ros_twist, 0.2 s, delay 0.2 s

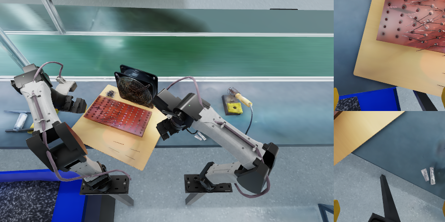R 179 -79 219, 32 3 -95, 48 -87 14, 94. L 274 364 206, 26 -8 -96, -15 -99 5, 94. Camera -160 -25 872, 53 -3 -85, -2 -100 2

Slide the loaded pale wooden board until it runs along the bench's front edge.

right_twist: {linear: {x: -0.033, y: 0.060, z: -0.042}, angular: {x: -0.07, y: 0.05, z: 0.14}}
right_gripper: {position: 0.094}
left_twist: {linear: {x: -0.002, y: 0.022, z: -0.040}, angular: {x: -0.02, y: 0.09, z: -0.09}}
left_gripper: {position: 0.094}
